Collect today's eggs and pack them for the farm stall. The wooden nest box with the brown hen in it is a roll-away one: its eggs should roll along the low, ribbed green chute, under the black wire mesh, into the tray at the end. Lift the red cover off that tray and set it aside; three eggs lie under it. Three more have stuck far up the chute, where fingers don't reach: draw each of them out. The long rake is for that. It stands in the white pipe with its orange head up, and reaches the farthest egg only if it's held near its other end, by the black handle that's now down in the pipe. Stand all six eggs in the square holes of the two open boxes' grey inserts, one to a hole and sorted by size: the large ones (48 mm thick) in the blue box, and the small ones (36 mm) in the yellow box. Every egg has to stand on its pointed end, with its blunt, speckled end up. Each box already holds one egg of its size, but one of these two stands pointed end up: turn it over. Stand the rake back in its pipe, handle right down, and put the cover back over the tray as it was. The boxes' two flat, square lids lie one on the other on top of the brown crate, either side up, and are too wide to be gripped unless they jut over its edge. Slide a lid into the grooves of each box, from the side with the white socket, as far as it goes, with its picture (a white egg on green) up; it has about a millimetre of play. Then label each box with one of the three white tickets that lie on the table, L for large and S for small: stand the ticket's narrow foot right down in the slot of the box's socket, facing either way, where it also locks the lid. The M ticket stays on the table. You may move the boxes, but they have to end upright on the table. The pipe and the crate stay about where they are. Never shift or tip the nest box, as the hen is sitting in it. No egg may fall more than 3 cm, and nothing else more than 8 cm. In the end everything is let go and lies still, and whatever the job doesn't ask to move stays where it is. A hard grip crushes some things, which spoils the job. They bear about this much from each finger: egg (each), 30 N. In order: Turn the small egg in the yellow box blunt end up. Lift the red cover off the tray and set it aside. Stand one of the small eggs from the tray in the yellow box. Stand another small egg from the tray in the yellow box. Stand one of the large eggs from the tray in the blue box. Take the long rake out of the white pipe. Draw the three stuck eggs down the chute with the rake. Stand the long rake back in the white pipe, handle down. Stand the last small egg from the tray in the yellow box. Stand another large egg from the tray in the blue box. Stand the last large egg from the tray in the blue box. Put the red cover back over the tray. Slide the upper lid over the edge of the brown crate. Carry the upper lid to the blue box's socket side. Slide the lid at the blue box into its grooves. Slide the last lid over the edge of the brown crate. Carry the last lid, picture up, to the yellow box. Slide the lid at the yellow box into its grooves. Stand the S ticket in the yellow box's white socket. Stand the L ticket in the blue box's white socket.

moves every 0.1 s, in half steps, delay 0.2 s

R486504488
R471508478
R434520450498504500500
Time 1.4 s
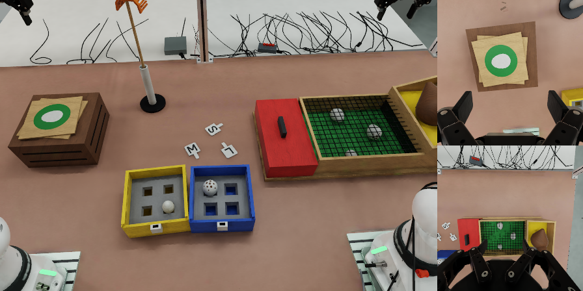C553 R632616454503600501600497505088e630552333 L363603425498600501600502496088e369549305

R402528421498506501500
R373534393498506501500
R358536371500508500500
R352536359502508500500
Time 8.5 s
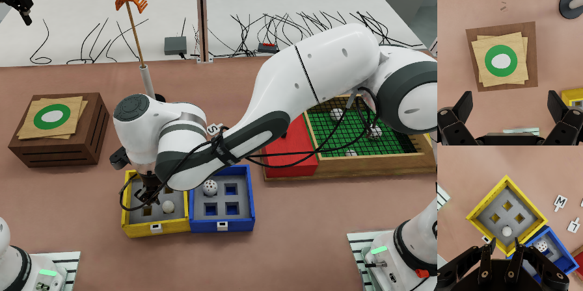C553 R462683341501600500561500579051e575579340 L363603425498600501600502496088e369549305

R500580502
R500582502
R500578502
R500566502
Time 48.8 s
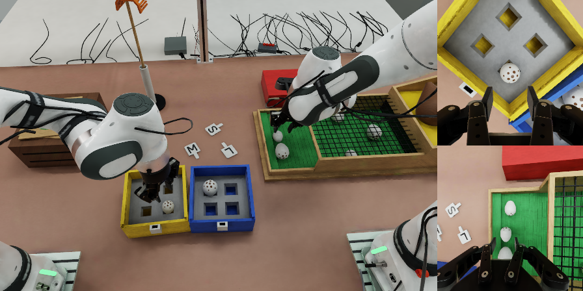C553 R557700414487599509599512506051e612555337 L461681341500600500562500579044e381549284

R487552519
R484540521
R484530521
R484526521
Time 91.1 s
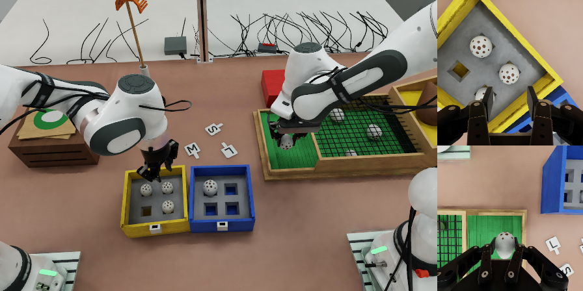C553 R558694396502599490400501494049e624554338 L460682357500600500561500579044e384549293

R494502500 L498492501
R494502500 L497496503
R493500502 L497500503
R495498503 L497502503
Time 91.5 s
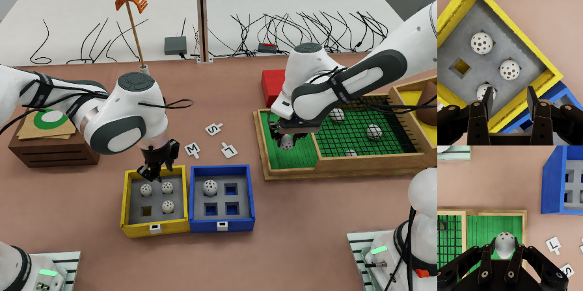C553 R558695395501599489400501494049e625554339 L460680356500600500561500579044e384549292

R497498505 L498504501
R499498504 L498504501
hold
hold
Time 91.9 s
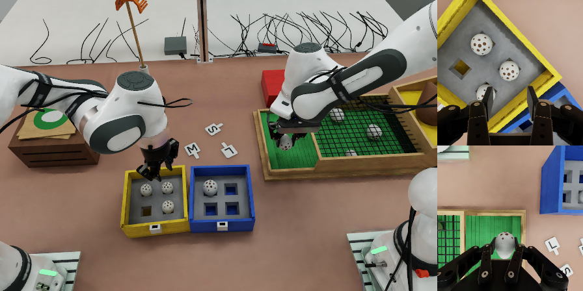C553 R557695396501599489400500494049e625554339 L460680357500600500561500579044e384549292

hold
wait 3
R494494500495506503500 L513498507502502499519
R486490498488512505500 L529492516505504495519
R468476498471530515500 L566480540511510488518
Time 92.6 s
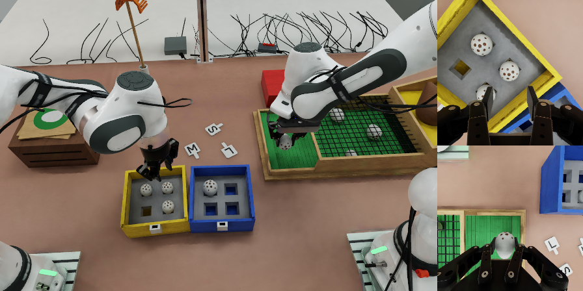C553 R557694396500599489400500494049e625555340 L460680357500600500561500579049e384549292

R449464497455544522500 L600466561517514484507
R432450499441558530500 L634458582520520478500
R419442502431566536500 L658456594521522474500
R411440502426572541500 L672460602522524472500
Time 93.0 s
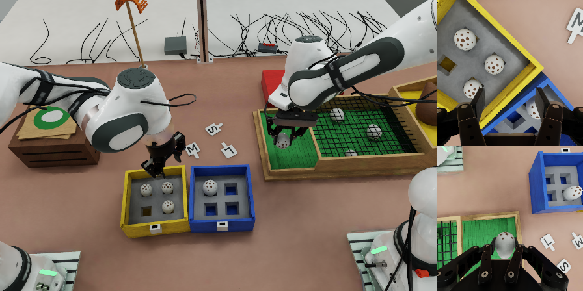C553 R551689395488595471401492515049e629557346 L472674364509599510566486574062e385550295

R407438501423574542500 L678464603522524472500
R405434500421574542500 L680466602520522472500
R405430498421574542500 L683468601520520472500
R410428498426568539500 L675470592517518473500
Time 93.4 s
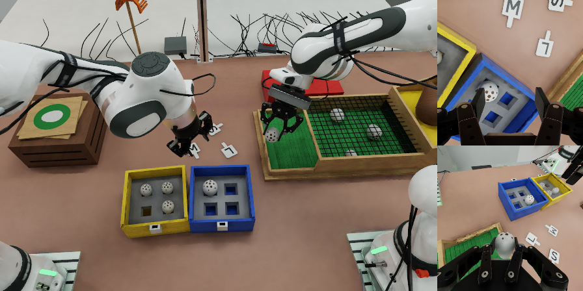C553 R541683396460578452414486549049e637564355 L492666376523595520572470562062e389552304

R416428497431564536500 L665474588517516473500
R432436499446550527500 L634484572514512479500
R448448501458540520500 L605494556510508484500
R466464497473526510500 L572504535506504491500
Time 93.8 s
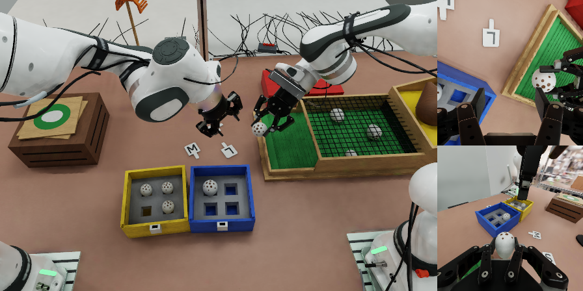C553 R529674396430548447437495578049e646572364 L514658389539588526573453550062e395557317

R479474495484516504500 L546510522503502495500
R487480493491512502500 L531512514
R491480494494510500500 L524512510
R493482494494508500500 L520512509
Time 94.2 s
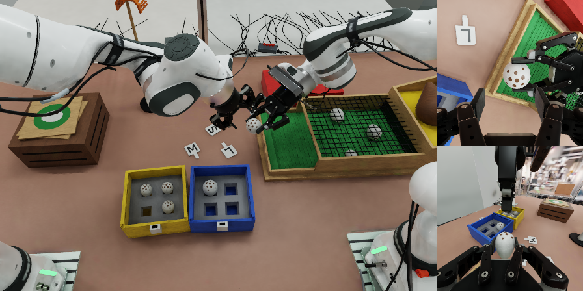C553 R526673397426542448442498581049e649575366 L519657392541587527572451548062e397560321

R496484493494508500500 L520512509
R498488493496506499500 L518512509
R500494494 L515510506
R501498496 L511508505
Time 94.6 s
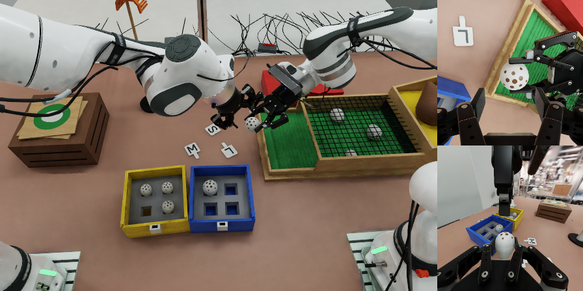C553 R525670396424540449444500583049e650575366 L521658393542587527573450548062e398561322

L505502503
hold
L496494499
L495496497
